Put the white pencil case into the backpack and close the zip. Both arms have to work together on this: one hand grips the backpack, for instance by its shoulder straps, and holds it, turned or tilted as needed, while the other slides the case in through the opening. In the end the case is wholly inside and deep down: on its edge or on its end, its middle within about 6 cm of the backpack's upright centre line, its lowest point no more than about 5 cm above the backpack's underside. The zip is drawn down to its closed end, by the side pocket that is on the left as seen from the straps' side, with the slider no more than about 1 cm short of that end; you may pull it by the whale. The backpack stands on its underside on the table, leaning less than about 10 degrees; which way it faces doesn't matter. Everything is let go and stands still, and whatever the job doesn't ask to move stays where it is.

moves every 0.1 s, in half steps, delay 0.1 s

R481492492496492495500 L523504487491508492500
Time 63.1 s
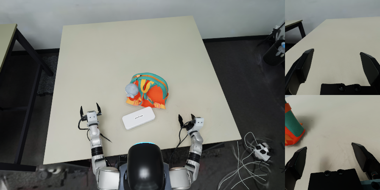C562 R562737337482528594596526510083e555721254 L419718346472496596594518528083e442718263

R464486482493484490500 L543508474481516485500
R435474472489470483500 L576510457468528472500
R419468464487464480500 L597512448460534465500
R410468468486460478500 L609512442457538460500
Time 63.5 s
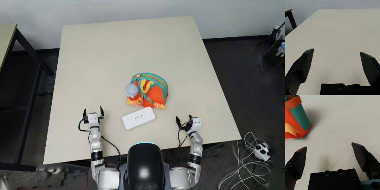C562 R555735333475535590596519519083e556720251 L426720341482511598598510517083e441719258

R406472476484460479500 L611514437454538460500
R410482494483460481478 L607518433452538461500
R411490505483460481478 L606520431452538461500
R415506525481460479460 L605522430451538462500
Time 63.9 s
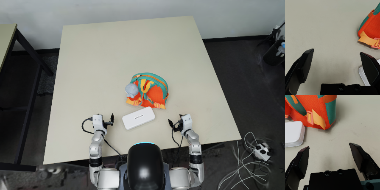C562 R540729330460546579591508542069e561716254 L444720331510537592599488494083e440719255

R418518538479460479469 L606522428452538461500
R430528544479466479460 L596522431453536465500
R446532541480472477475 L587522436458534469500
R460530530484480482477 L568516448468528474500
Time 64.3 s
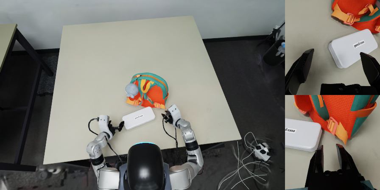C562 R526729337448558563578503562018e561711269 L459722323537554575591463481083e444720260

R472522526487484487488 L557512459476522478500
R485514514492492493500 L533506477486514488500
R497504510 L519502488492508493500e484494495
R501498504 L506500495e485494494
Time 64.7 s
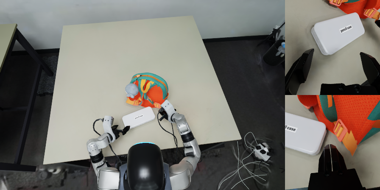C562 R521733340447566553572502569000e558708277 L466724318550558564585452477083e444720261

R499494506 L505500496
R500492507 L506500498
R500492507 L503502498
R501494504
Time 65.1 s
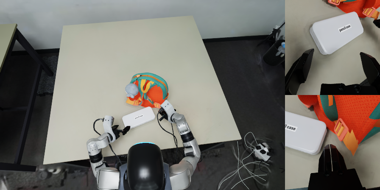C562 R521733340447566553572502569000e558708277 L467724317551558563584451477083e442719261

R501496504
R501496504
R500496503
hold
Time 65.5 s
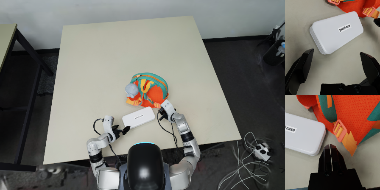C562 R521733341447566554572502569000e558708278 L467724317552558563584450477083e442719261

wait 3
R492516503 L504514505
R486530508 L507530510
R481554515 L506552521
R476570518 L505564526502498506500e481496479
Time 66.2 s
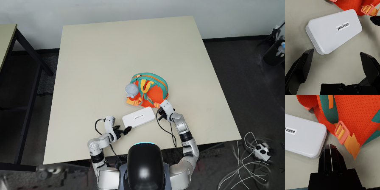C562 R519735342446565554572502569000e556709278 L469727318554558561582448476083e444720260

R474562512 L514552527e483494488
R474550505 L522536526
R475528497 L526516520
R480518493 L518508517
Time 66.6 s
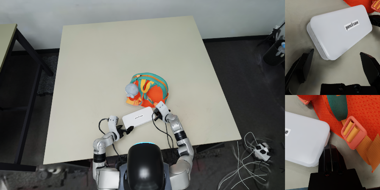C562 R514744344447565554573502569000e551712279 L472736321554559561583449476083e442719258

R485510474500494497500 L507502490
R483508455500486500500 L500498464503498500500
R476506430498474501500 L498494431502496493500
R475500418498468501500 L498484416503494488500
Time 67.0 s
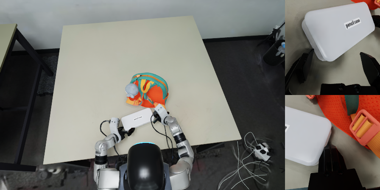C562 R513746340446565553571500571000e552713276 L472738317552560561584450478083e443720253

R473500410498464501500 L493480409504490479500
R471496409500464503500 L494474414506488475500
R471498409500464503500 L491474416504482466500
R469498408498464504500 L488474419504480462500
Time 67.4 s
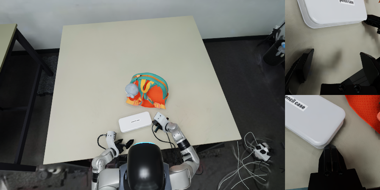C562 R511746325438566542556500583000e558714268 L471737298556554562577438484083e444717233

R471496406498464504500 L477474421504476456500
R472498405498466504500 L475474421502476450500
R475498415498470504500 L474480430499478450500
R478500426498472504500 L473484435496482452500e507448457
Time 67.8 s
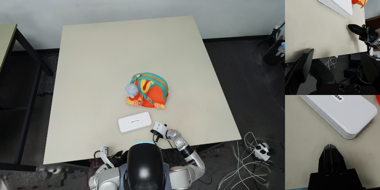C562 R508746310431566530539500592000e562713262 L468735282561538569557418494083e449706215

R483502445498478501500 L478488451497486460500e500464474
R489504456498484501500 L482492463496490468500
R494504472497492500500 L486496478497492482500
R497506482 L484500482498496494500
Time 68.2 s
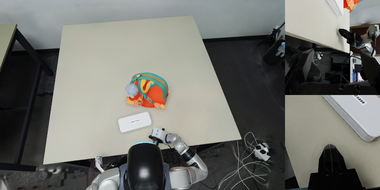C562 R506745303427564522529500596000e564712259 L465734274564524573537407499083e449700210

R512506499 L478500481
R527508509 L471502479
R533496513 L471514479497496487500
R526484510 L475524481499494473500
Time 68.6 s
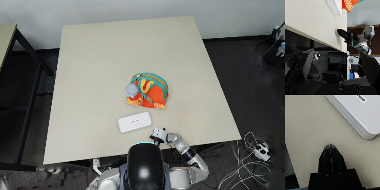C562 R508745303427565521527500596000e565711259 L462734272564521574533406498083e448699210

R510448510502518516519 L481542482498494461485
R498416514507538532519 L487554483494496456485
R488414537515552536524 L491552482493496465485
R482426562523558530512 L494544482492498473492
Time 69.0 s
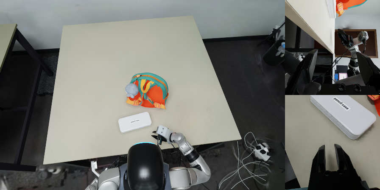C562 R510736307425557534540499591020e565711256 L459740272565503576509401496068e445705215

R479444581525562523516 L498528481495498486500
R481456587523562520511 L499518486494500495500
R481462590523560520516 L500510487
R483470589522560516511 L501506489
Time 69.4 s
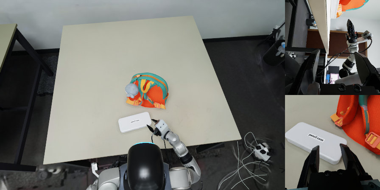C562 R504724322436535568572495570040e556719257 L458744270564498577500400498062e444708219

R483474589522562516516 L500506490
R479470587525562516511 L500506490
R480474579523556513514 L501506492
R481478570519550511509 L501504494
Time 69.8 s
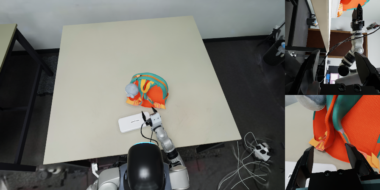C562 R501717340465517592593497536059e540724264 L458745270565499576500400499062e444708219

R482484552516536508508 Le490494500
R484490538512526506500 Le490494500
R487498515507512502500
R485500504
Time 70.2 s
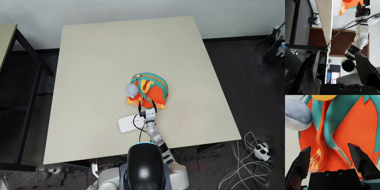C562 R499713351487507599599501513069e529723269 L458745269566501576501400500062e443707219

R489500496
R486500495
R485498494
R485498494
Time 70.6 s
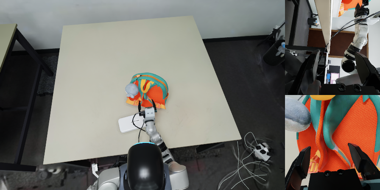C562 R500714351489506599599501511069e528723270 L458745269565500576501400500062e443707219

R486498495
R489498496
R495500496
hold
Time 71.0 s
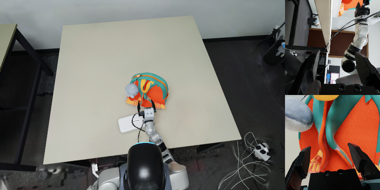C562 R498713351488506599599501512069e528723269 L458745269565500576501400500062e443707219

hold
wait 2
R504500469 L494470495500500500508
R508500441 L488438491500500500508
R517504421496494495500 L484402499503500500518
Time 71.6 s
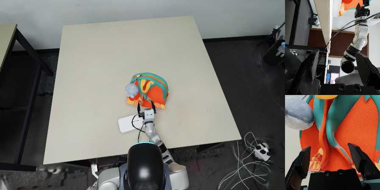C562 R499714348488507599599501512069e529724267 L458743268565502576501400501066e443705217

R523504419494486492500 L485386514507502502514
R525512441482470486482 L491416545509508525507
R520514464471456485482 L498448572513516546500
R525526483461450482475 L502480594514518560500
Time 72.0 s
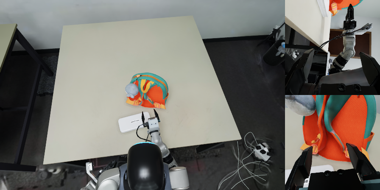C562 R503716335478514596597495523057e537726258 L455728271567507574510401500081e440696213

R533536490457450480484 L504492603514518565500
R535542490455450481477 L503500606513516566500
R538542491454450483485 L503502606512516564500
R542542493454452483478 L502504604510516565500
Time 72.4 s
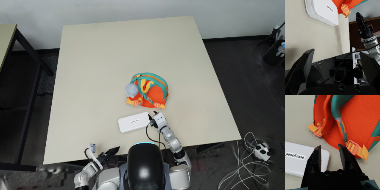C562 R508720333453539579583490555028e550720266 L456726290568529567547412490081e433701223

R540538492455452484485 L505506602509518564500
R535542493462460486483 L504506590507516558500
R528542494467466490491 L502508582506512551500
R519546498481482495500 L499508561505508539500
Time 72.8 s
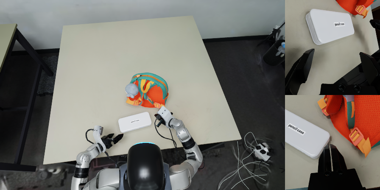C562 R514727331440561551563497578000e560709272 L458725308561549562574436478081e425704241

R518546504493494498500 L498506547504508532500
R513528507 L495504526503504520500
R512508509 L495500516503500510500
R513494510 L494494512504498505500
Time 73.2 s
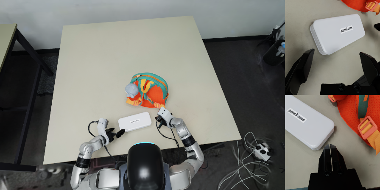C562 R516735329437566542557502582000e561708273 L460726314555559559582448475081e423704251

R512492509 L494490512505500504500
R512492509501506502500 L497488512507500502500
R513492510500506500500 L497486512507500502500
R512492509 L496488511506500501500
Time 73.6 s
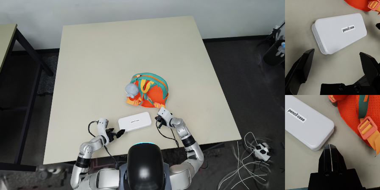C562 R516735330437566542557501582000e561708273 L459727314555559559582449475081e423704251

R508494507 L498492507
R504494505 L498496504
R502496503
hold
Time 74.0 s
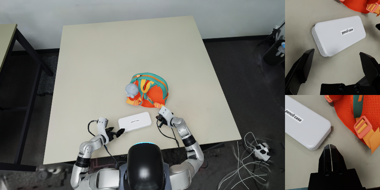C562 R517734331438566544558501581000e561708273 L459725315554558560582450474081e423704252

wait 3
R491516505 L505514506
R483532511 L510528513
R470552520 L518546524
R465566524 L524558527
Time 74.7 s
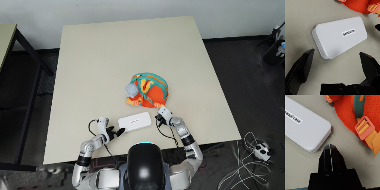C562 R515737332438565543559502581000e559709274 L460728317554558561583450474081e424706253

R464556515 L527550522
R464540502 L531536514
R465520494 L530518507
R470510493 L525510503
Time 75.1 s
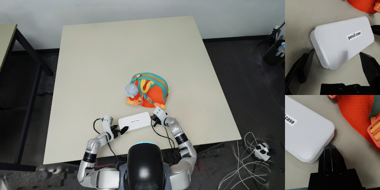C562 R509745335438565544559502580000e554712276 L464735321554558561583450474081e428710256

R481506489 L516506495
R481502485500494500500 L516502488
R481502472500488503500 L516500468
R482502463500484503500 L516498452501502494500
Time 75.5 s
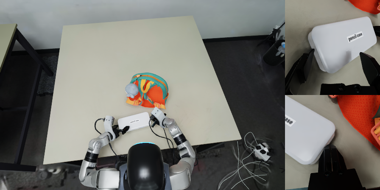C562 R508746334440566545561500580000e553713275 L465736321552559562584452476082e429711255

R483500448500480503500 L519494433500500490500
R481500439500478503500 L519488423502496486500
R482498431501476502500 L518482415503492478500
R480496427500474503500 L519476413502488470500
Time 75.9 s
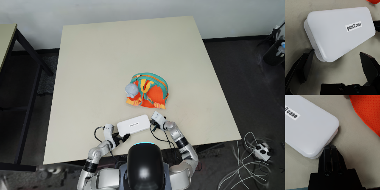C562 R508746327437566540553500585000e556714271 L466737308553559561583448479082e429710243

R476496423500474503500 L514476413503484465500
R477496421498474504500 L513474415501482459500
R476496420499472506500 L509472417502480450500
R476496420499472506500 L508472415501478442500
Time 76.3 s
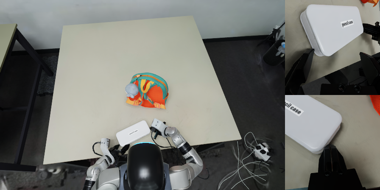C562 R507746315433567532543499590000e561713265 L466736291557549566572431490082e434704224

R478496426498474504500 L506474425499480440500
R478496431498476504500 L502478433497482444500
R480498445498482504500 L502482450496488452500
R480498455498484504500 L504484462497490460500
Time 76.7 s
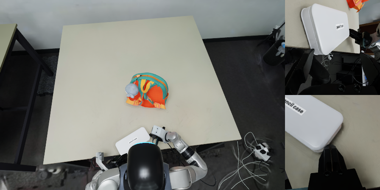C562 R507745305430567525532499595000e564712261 L464735278561532573549413498082e440696212

R485500471498488504500 L502488476498494474500
R489500479496490505500 L500490480498496484500
R508502494496494505500 L490492480499498488500
R525504506497496502500 L481494475498498491500
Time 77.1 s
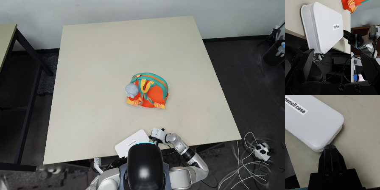C562 R506745302428566521528499596000e565711260 L463734274563525574538408499082e441694211

R522504509 L484498479496496495500
R508502501 L495498486496496495500
R498500494 L502498493498496494500
R498500494 L504498492496498495500
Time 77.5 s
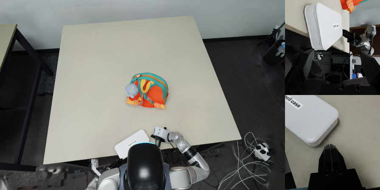C562 R509745304428566521527499596000e565710260 L460734272563524574538407499082e440692210

R497502492 L502500493496498495500
R497502492 L504498495496498495500
R498502494 L504498495
R496502495 L504500495
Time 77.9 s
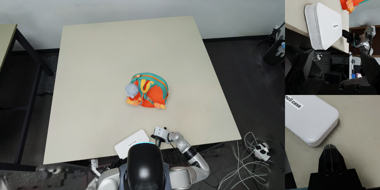C562 R509745304427566520527500596000e565710260 L460734271563524574537407499082e440692210

R498500497 L503500498
hold
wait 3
R501468504503512510514 L495478496
R504434512506526521513 L488456494
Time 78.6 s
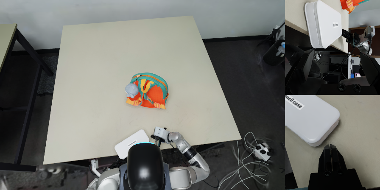C562 R509745303427565520527501596002e565711259 L461733271563524574535406500082e440692210

R502408542516544528523 L490462533502504519500
R498402570526556528515 L499478574507508535500
R488418593531564527519 L507492601507510545500
R485436602530568522512 L508500605504510548500
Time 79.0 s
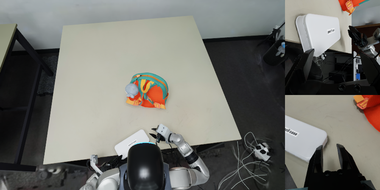C562 R507732310426550545551499586028e563713256 L460728278562531572547412498082e436691213

R484448608530568520517 L506504606503508546500
R489454607529570515512 L506506604501508544500
R488460605529570515517 L506520584499506538500
R489464604528570514511 L505534562497504532500
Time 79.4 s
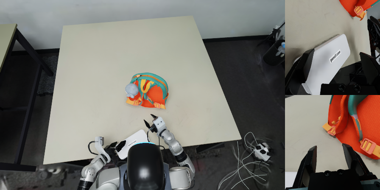C562 R502721329445528579582498557049e550722260 L463727297556544570568428491082e429701226

R488464595527562512514 L503550523496500518500
R487466585526556510509 L506554498499500511500
R490474563521542504509 L503534475502496496500
R490480546517532502505 L503508468506492485500
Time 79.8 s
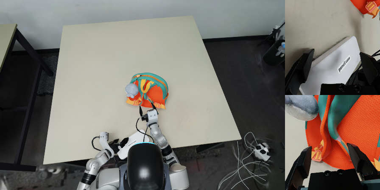C562 R499715347477512597597501523066e534724267 L465734300553551568573433493082e429705232

R493486523512516499500 L502492463506488475500
R492488509506506498500 L504482469508488471500
R496488501505502496500 L503480480509490475500
R493488500505500496500 L499484488508492484500
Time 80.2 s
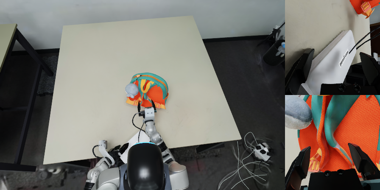C562 R499715352487508599599502512069e529723270 L466735292555542572562421499082e434703223

R490486500506498498500 L483482485507496482500
R490486500506498498500 L471476475504500479500
R492490499 L454468460503502468500
R493494498 L445460451503502458500
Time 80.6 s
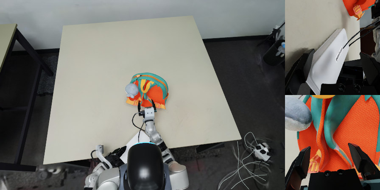C562 R499714352488507599599501512069e529723270 L463733287559534573551414499082e435699218

R494496499 L456486443502498450494
R497496500 L474510440501496449494
L493540435499494450490
L506558430495498451492
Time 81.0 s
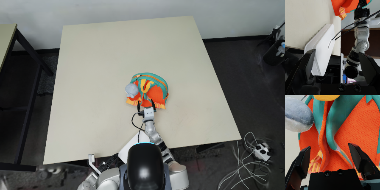C562 R498713352488506599599500512069e528722270 L456732277565513575522403498075e434695216

L513558452496500465490
L516556468495502481494
L515542483497502492495
L514534489498502497500
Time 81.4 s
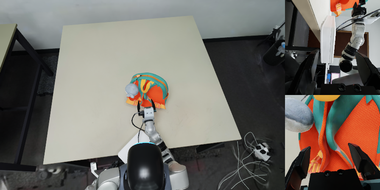C562 R498713352488506599599500512069e528722270 L458742270565500576501400499064e437702218

L510520493
L506512495
L502506496
L500506497
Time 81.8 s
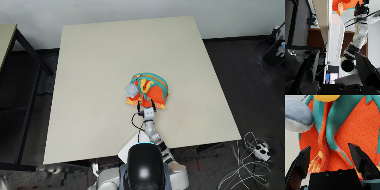C562 R498713352488506599599500512069e528722270 L459744269565499576500400500063e438704219

L500504497
L502504499
hold
hold
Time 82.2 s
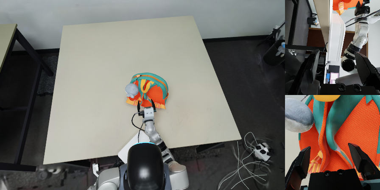C562 R498713352488506599599500512069e528722270 L459745269565500576500400500063e438704219

hold
hold
R497502510 L508502507
R496500518 L518502514
R492502532 L531500524
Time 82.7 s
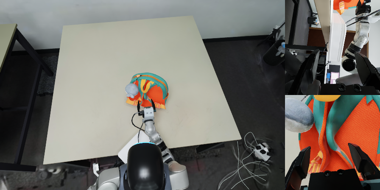C562 R498713352487506599599500513069e528722271 L460745270566500575501400500063e439705220

R492502539 L540498532
R494504538498502501488 L539496531502502499489
R496506531498502501488 L532496526502502499489
R497506520498500501479 L519496515500500497480
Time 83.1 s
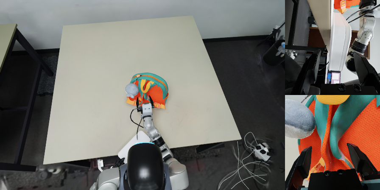C562 R496713358488505599599499512062e526719276 L466745274566501575502400500055e441707220

R500504510498500501485 L510496507500500497485
R501500504500500503492 L502496503500500497492
R501496502 L502496503
L502496503
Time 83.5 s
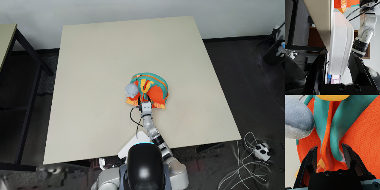C562 R496714360488506599599499512045e526718277 L468746275567501574501400500038e441708221

R500496503 L502496503
R500496503 L501496502
R500498500500500500460 L500496503502498499462
R500502500500500500460 L501498502500498500462
R499502498500500500467 L501498502500500500472
R499502498500498500467 L500498500500500500472
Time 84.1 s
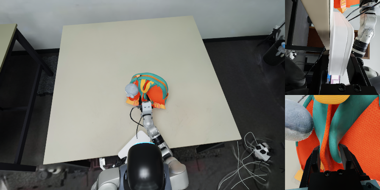C562 R496713360488505599599499512033e526718277 L468745276567501575501400500029e441708221

R500502500500500500467 L497498500500500500472
L499500498
L500500500
hold
